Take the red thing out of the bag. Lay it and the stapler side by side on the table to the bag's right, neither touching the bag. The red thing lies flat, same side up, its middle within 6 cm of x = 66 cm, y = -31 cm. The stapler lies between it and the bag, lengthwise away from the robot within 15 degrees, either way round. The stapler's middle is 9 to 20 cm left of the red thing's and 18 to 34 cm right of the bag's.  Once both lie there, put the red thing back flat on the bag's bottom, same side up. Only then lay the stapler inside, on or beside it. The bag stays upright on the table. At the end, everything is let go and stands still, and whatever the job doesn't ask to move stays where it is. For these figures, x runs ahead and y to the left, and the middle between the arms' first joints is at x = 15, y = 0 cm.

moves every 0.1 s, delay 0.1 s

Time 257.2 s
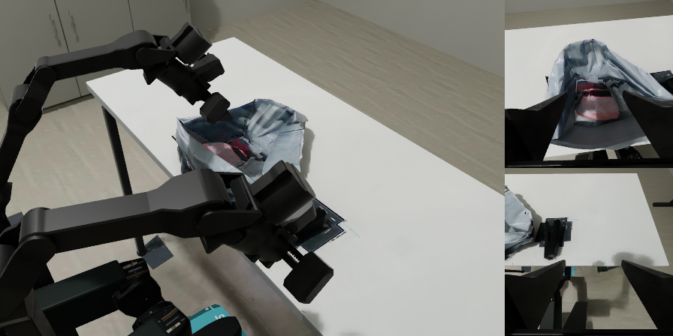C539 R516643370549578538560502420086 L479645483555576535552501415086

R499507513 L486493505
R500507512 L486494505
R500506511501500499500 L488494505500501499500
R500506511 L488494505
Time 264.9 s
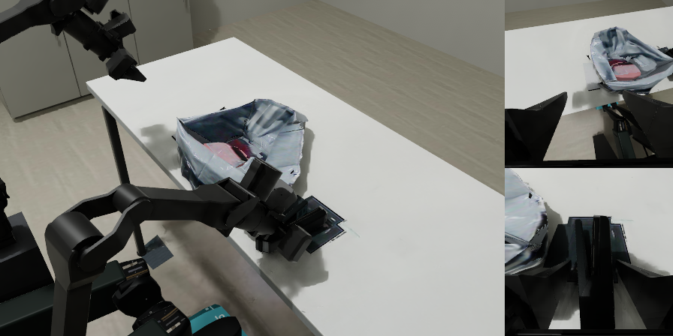C539 R518680419555571544563500422068 L430630501558577526542499409086

hold
hold
hold
hold
R500500500500500500460
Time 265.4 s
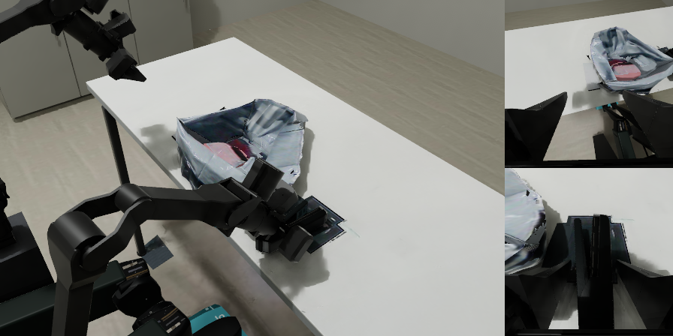C539 R518680419554571544563500422068 L430630501558577526542499409086

R500500500500500500460
R500500500500500500460
R500500499500500500464
R501500499500500499465
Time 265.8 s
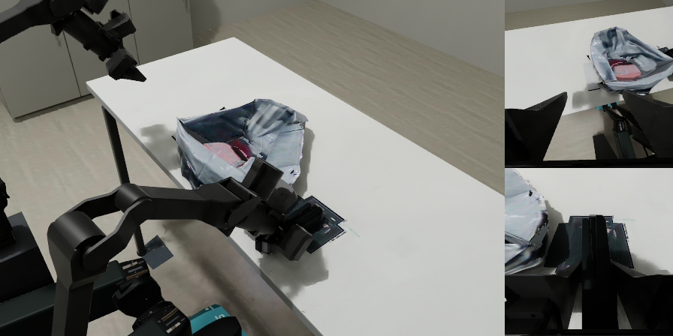C539 R517680419554571545564501423035 L430630501558577526542499409086

R501500499500500499465
R500500500500500500465
hold
hold
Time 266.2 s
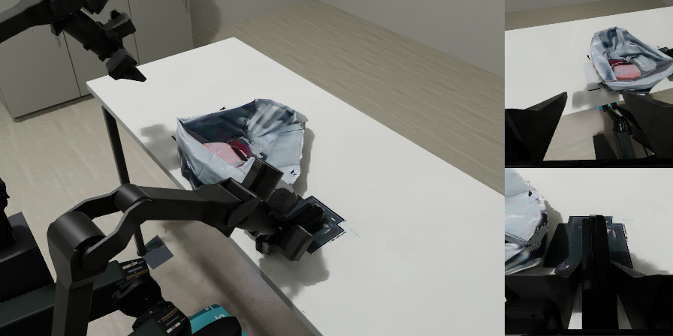C539 R518680419554571545564500423035 L430630501558577526542499409086

hold
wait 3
R500478500
R500456501
R499442504
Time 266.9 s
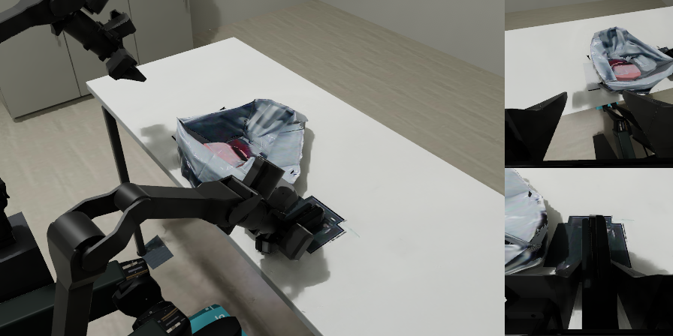C539 R518674418553573544563500423035 L430630501558577526542499409086

R499439505
R494447515502499499490
R489453525502498500490
R489470524503497500490
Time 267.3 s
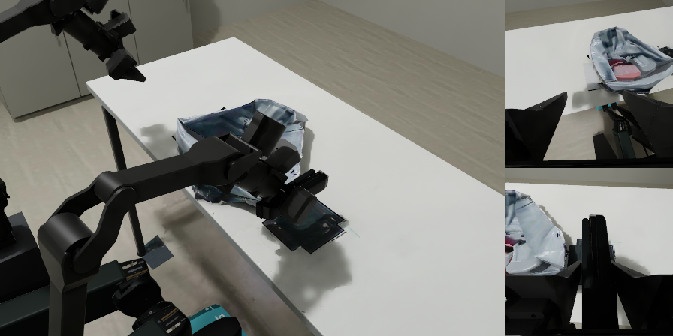C539 R517653424554571545564500423035 L430630501558577526542499409086

R492487517502497500490
R494497514502498500490
R494496515502498499490
R493494516502497499490
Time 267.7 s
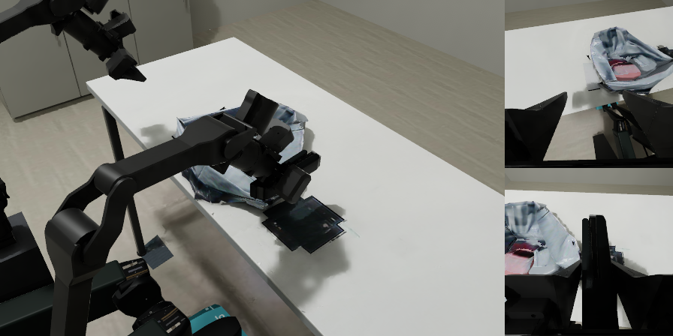C539 R514651430552571548567502425035 L430630501558577526542499409086

R494494515503498499490
R493494515503498499490
R495496510
R495496511502498500490
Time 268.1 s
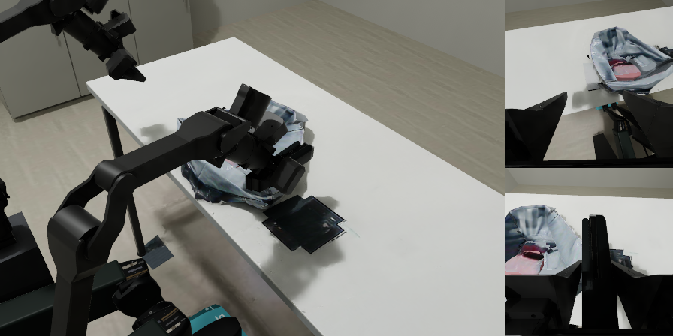C539 R511650435551570551569503427035 L430630501558577526542499409086

R494496512
R493496514502498500490
R493496515502497499490
R493497515502497499490
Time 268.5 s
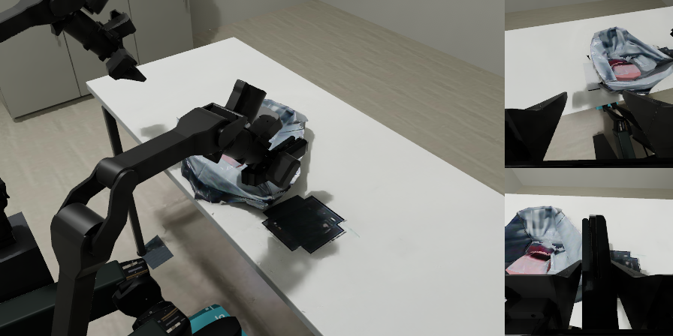C539 R509650440549569553570504429035 L430630501558577526542499409086

R494497515
R493495515502498499490
R494496511502498500490
R494496511502498500490
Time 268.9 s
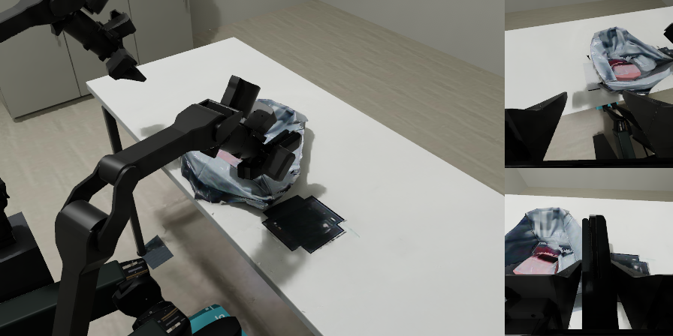C539 R507650445548568555572505431035 L430630501558577526542499409086

R495496513503498499490
R493496515503498499490
R492497515502498500490
R493496515502498500490
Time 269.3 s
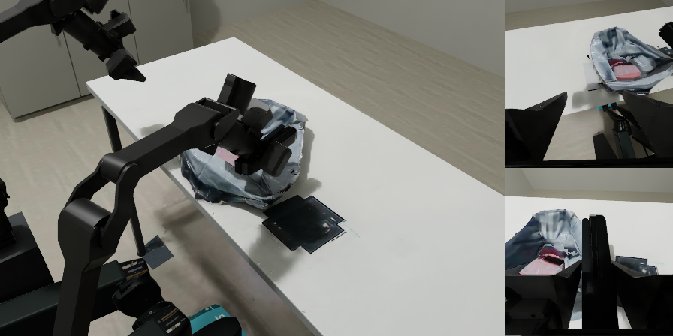C539 R505650450547567558574506433035 L430630501558577526542499409086

R493496515502498500490
R493497514502498500490
R494496511
R495496511502498499490
